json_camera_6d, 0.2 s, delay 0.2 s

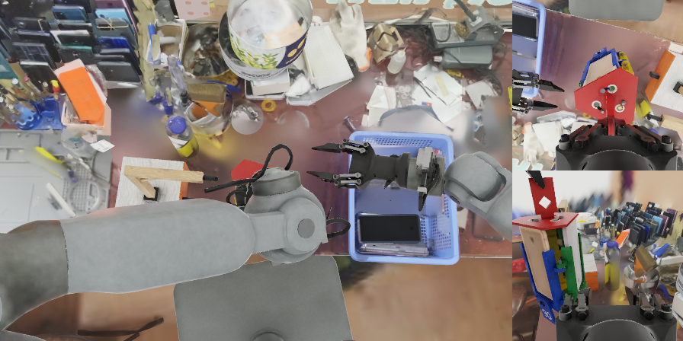R 121 -20 1026, -90 -11 41, 23 -94 25, 53. L 6 21 866, -7 -11 99, -97 23 -4, 10. Camera 1228, 0 -25 -97
{"right": {"position": [0.121, -0.020, 1.026], "rotation": [-0.362, -0.320, -0.876, 0.227, -0.941, 0.250], "gripper": 0.053}, "left": {"position": [0.006, 0.021, 0.866], "rotation": [0.220, 0.967, 0.127, -0.973, 0.227, -0.042], "gripper": 0.010}}

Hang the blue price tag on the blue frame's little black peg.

{"right": {"position": [0.121, -0.091, 1.025], "rotation": [-0.375, -0.286, -0.882, 0.154, -0.957, 0.245], "gripper": 0.054}, "left": {"position": [0.006, 0.019, 0.893], "rotation": [0.029, 0.991, 0.129, -0.999, 0.031, -0.015], "gripper": 0.000}}
